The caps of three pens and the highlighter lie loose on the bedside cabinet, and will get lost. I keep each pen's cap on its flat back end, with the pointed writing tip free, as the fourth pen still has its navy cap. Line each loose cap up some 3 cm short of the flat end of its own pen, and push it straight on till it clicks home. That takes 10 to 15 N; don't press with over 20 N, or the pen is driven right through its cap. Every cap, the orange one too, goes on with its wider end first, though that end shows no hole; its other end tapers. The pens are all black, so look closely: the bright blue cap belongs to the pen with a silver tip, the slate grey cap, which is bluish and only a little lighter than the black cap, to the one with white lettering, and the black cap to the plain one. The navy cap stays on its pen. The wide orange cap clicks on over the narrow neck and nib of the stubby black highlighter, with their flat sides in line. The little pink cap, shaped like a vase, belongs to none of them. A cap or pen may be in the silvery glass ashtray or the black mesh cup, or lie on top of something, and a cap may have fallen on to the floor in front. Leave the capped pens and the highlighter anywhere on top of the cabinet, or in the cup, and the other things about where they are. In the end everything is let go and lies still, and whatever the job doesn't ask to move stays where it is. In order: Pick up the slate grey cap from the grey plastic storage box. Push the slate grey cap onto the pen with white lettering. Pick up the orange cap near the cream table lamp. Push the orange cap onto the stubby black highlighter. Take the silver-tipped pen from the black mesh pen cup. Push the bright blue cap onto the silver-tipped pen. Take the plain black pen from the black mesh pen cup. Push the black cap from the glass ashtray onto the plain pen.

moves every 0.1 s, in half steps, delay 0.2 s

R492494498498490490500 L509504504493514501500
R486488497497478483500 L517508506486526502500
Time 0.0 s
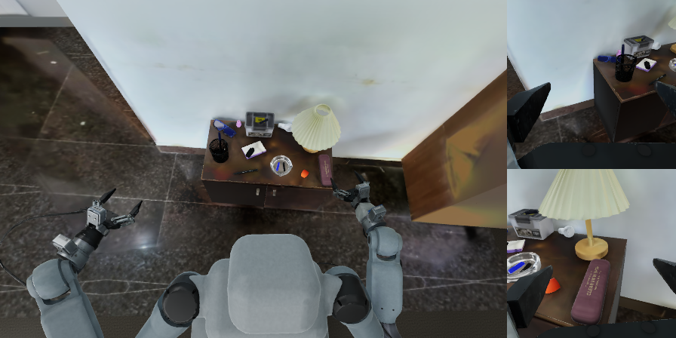C566 R590745354474526593596497527102e608754199 L401710320538529588592500460102e405720178

R468478506496468471491e610418535 L537522520479538505492e417406550
R452472516493462465490e633394560 L554534531475546505492e404394575
R427468531493458461483 L576548540470552507486
R419466542495458462488 L584550546471552508490
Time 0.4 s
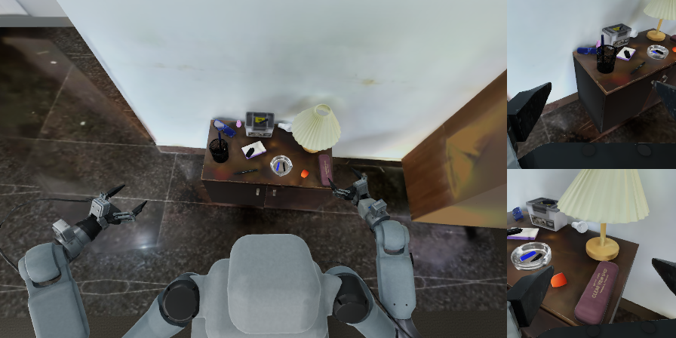C566 R584741355462533587588485544097e621744205 L408713322555538574581497441098e394710186

R408470555494456463484e611336654 L595552552475550510486
R408476564494458463489e590280670 L597554553476548513490e434464664
R415486572494460463485 L599554552478544513486e452478668
R420494576493462465490 L599556553479540514491
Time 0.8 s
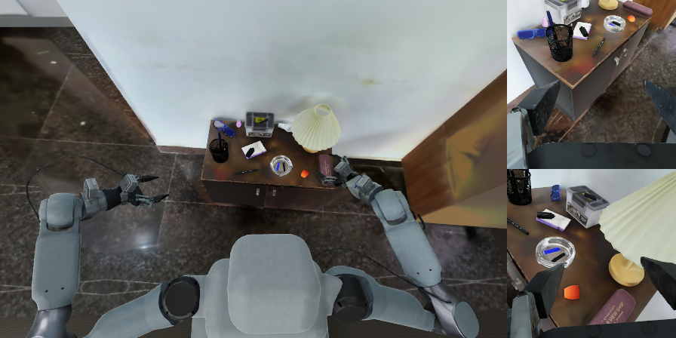C566 R566734364448548570563467570079e644714232 L426723332574555540554488417082e376698214

R429500585495466464487 L599554553485534517487
R430506588495468466491 L599554553486530520491
R428506591495468470490 L599556552489524521489
R427504598496468471493 L601556553492522521493
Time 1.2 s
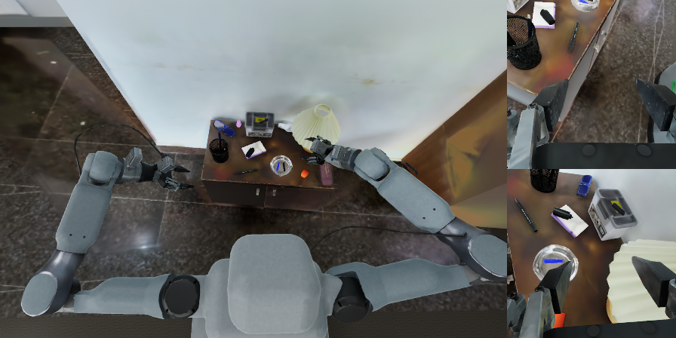C566 R547732378444564552532458585063e641667267 L447734342573567511532481407067e370696247

R430510599496468471493 L599558552497516523491
R431512602496468471500 L599558553502512523494e547466622
R437516605497468470500 L598556551505510525495e555440610
R439518608499468470500 L590560552508508529500
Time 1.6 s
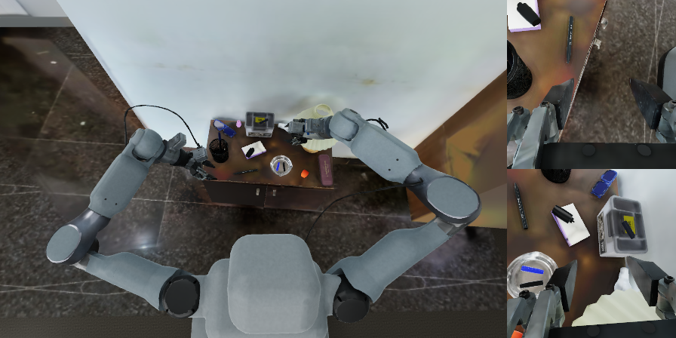C566 R531735395448578535500459591054e616651296 L467746353562579499522482404057e377695276

R448520604498470472500 L586558547512506526500
R456524597497472474500 L577558543514502525500
R473520576500476478500 L557552533513500520500e566440560
R486518555501480480500 L542548523509502513500
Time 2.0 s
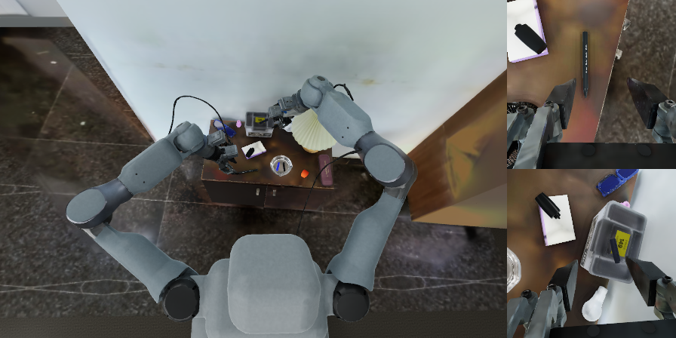C566 R518740413459589520468466589053e587654317 L487758364547588503520493402054e389682296

R499508533501492489500 L520528510504500506500
R500500518 L506510501e510494507
R506498505
hold
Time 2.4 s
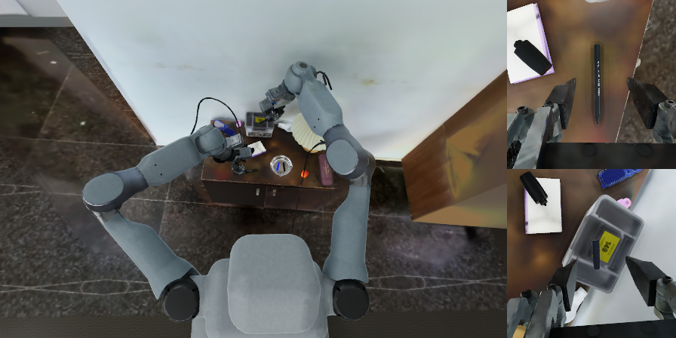C566 R514744421467593515455470584053e570664326 L495765368540591508520499402054e398676305

hold
hold
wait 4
R501514503500500500486 L506514501500500500489
R501530507500502500486 L512528504500500500489
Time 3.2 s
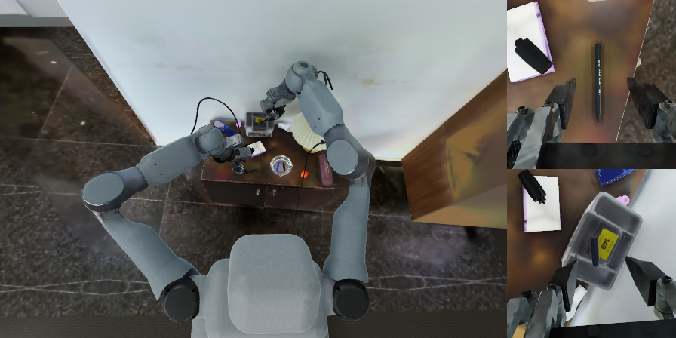C566 R515744422467593515455470584053e570664326 L495765368540591508520499402054e399675305

R500544509500502500475 L515542501500502500478e522490518
R500548509500502500482 L516546504500500500483e530484521
R495544506500500500489 L507544504499500502489
R492538503 L504538502
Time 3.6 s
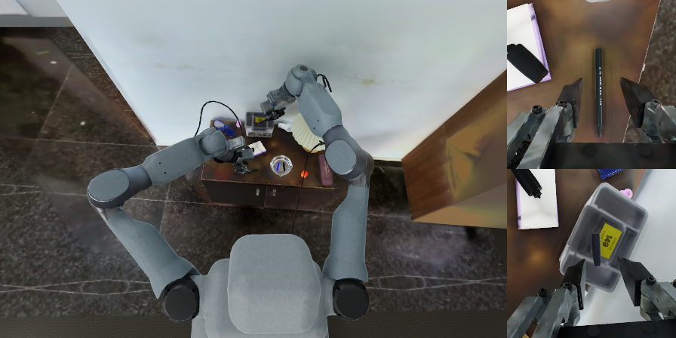C566 R516749423467593516456470585031e570667327 L498771369541591508520500402035e401675307

R491526500e504526506 L503530499e520484510
R493520501e506524505 L503522499e524472510
R490510497 L496512503
R495508497 L496508503
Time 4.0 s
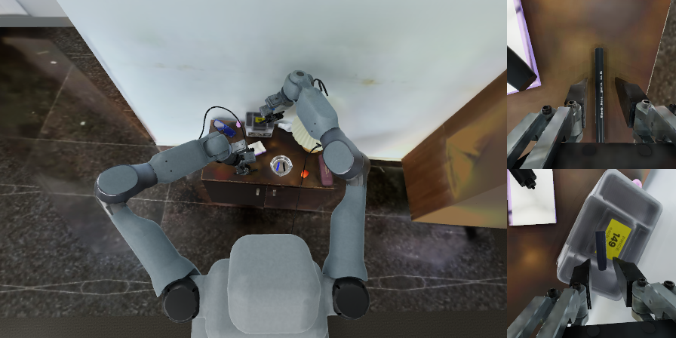C566 R515756424468593516456470585025e570671328 L499778369541591507520499402029e405674310

R496508498498500499475 L498506499499500502471
R496508498498500499475 L496506498499500502471e521468504
R496506498500500500485 L496504498499500502482e519468503
R496504498500500500489e506508501 L491504500501500503493
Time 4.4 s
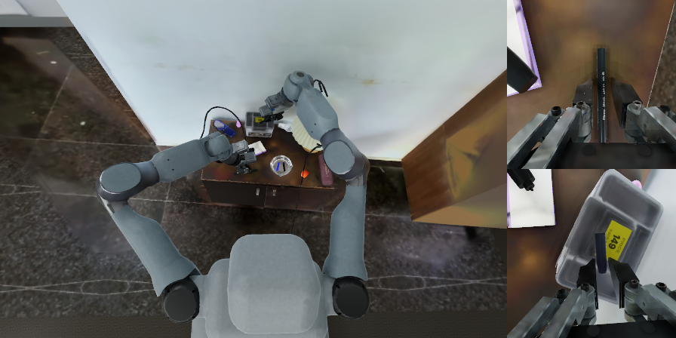C566 R515757424468593516457470585013e570672329 L500778369541591507520499402013e407671310

R497504496500500500489 L496504500500500500493
R496504496499500502489 L496504498500500500493
R497504496 L496504498
R497504496 L496504498
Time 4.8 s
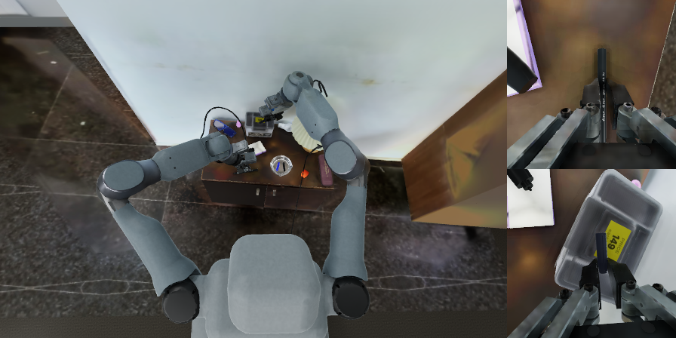C566 R515757424468593517457470585011e571673329 L500779369540591508519500402008e409668311

R497504496 L496504498
R497504496 L496504498
R497504496 L496504498
R497504496 L496504498
R497504496 L496502498
R497504496 L497502496
R499504497 L497502496
L499502497
L499502497
L499502497
L499502497
R500480496 L499486497
R502458492 L498468499
R520444465514506507490 L502440510
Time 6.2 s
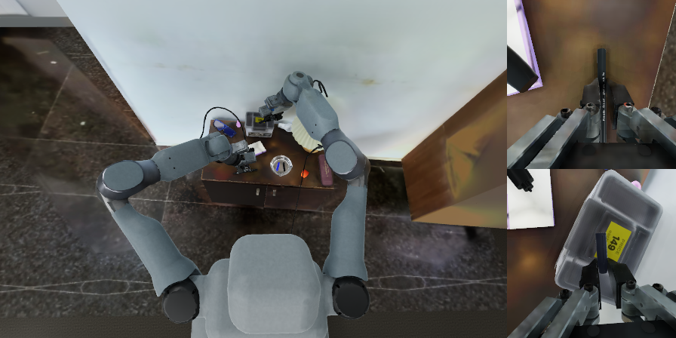C566 R514757424468593516457470585011e573671328 L499779369540591508520500402008e409667310

R537442443531514513490 L504420520501498498493e520436483
R551486398536514513490e691422398 L506416546503494499493e536432491
R535530370538510514490e677468396 L503424566504492502493
R518554368535508515490e644504413 L509450572503492499493
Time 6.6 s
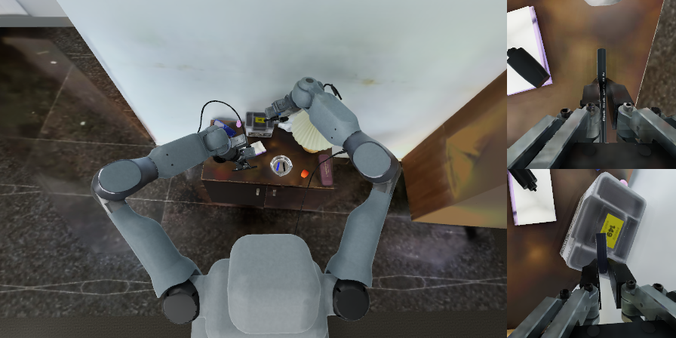C566 R521748419465588532465457583011e590661320 L499768371540591507521498402008e411661309

R510556380530508515490 L517472573503492499493
R490542412523506512490 L527488554501494498493e556484521
R479528443518508509490 L533494537501494498493e556478517
R485510472511504505490 L515494523
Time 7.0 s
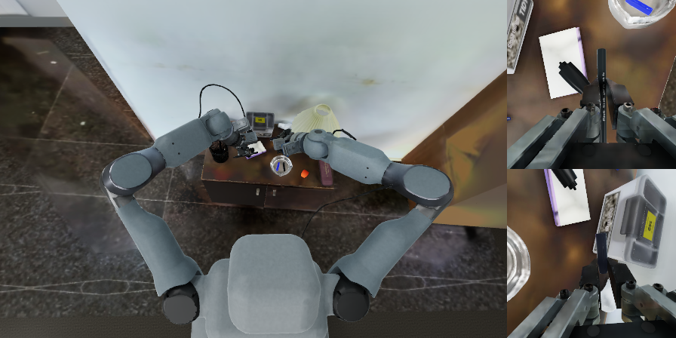C566 R526757399461574555477434572011e616661305 L501761383539592509526499403008e418657311

R495502488 L505492512
R503490508 L502492505
R504490511 L505492503
R504492511 L505492503
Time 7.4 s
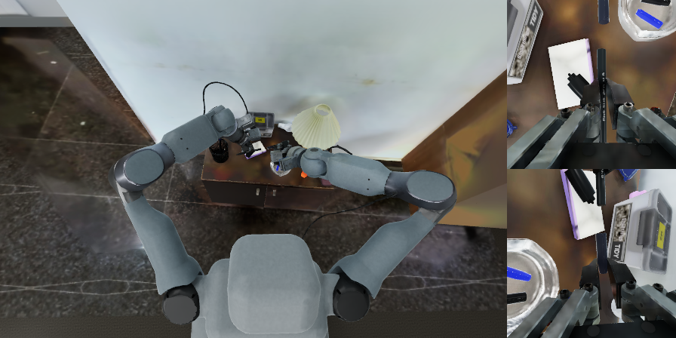C566 R524761393460569560481430568011e619664303 L503761386538592510528499404008e425654313

R504492509 L505492503
R504492509 L505492503
R504490509 L505492503
R504490511 L505494503
R502492510 L504496502
R503492508 L504496502
R504492509 L504498502
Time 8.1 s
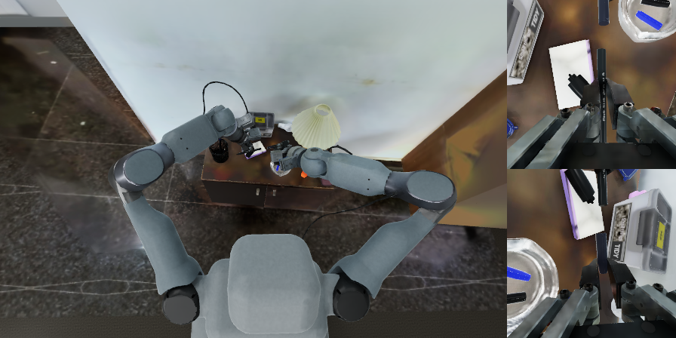C566 R524761393460569560481430568011e619664303 L504760387539592511528499404008e425654313

R504492509 L504498502
R504490509 L502498501
R502490510 L503498499
R502492510
R504492509
R504492509
R503490508
R503490508
R504492509
R504492509
R504490511
R504490511
R503492508
R503492508
R503490508
R504492509
R504492509
R504490509
R503490508
R504492511
R504492509
R504492509
R503492508
R503490508
R503490508
R504492509
R497490510
R491488509501504503490
R486488506
R486490506
R489492504
R492494503
R497496505e490488502
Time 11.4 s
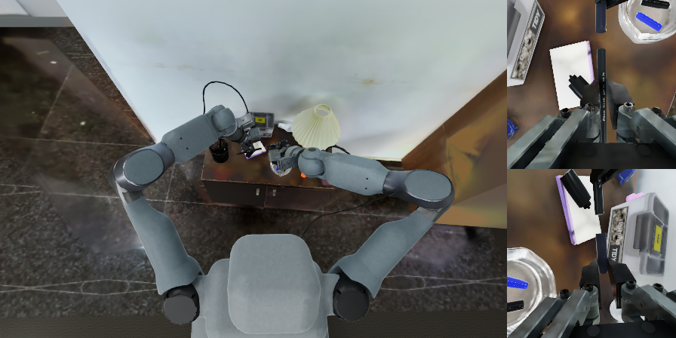C566 R521760393460569560482429569011e618664304 L504760387539591511528500404008e425654313

R499496506e490488502
R504494506
R505494507
R504494506
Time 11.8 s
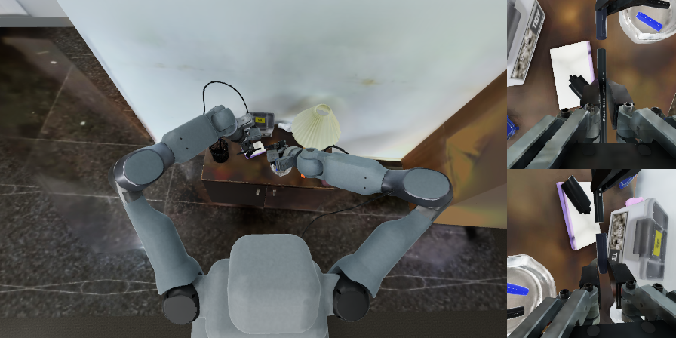C566 R520760392459569560482429569011e617663305 L504760387539591511528500404008e425654313

R504494506
R504494506
R505494507
R505494507
R504496506
R502496505
R502496505
R502496505
R497496505
R494496504504500497490
R488496501
R483496498
R475496496e476486513
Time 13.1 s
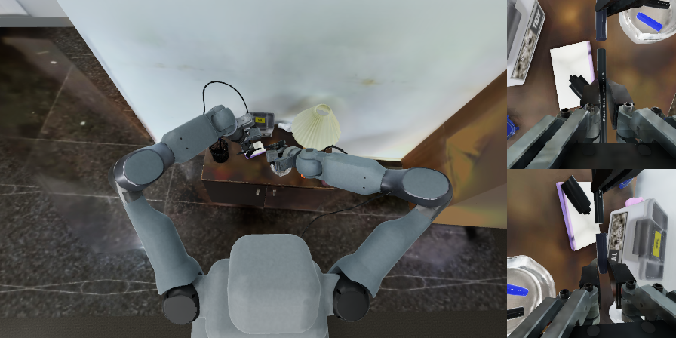C566 R519760392460569561482429568011e616662306 L504760387539591511528500404008e425654313

R469496496e470482516
R470496497
R475496496
R475496496
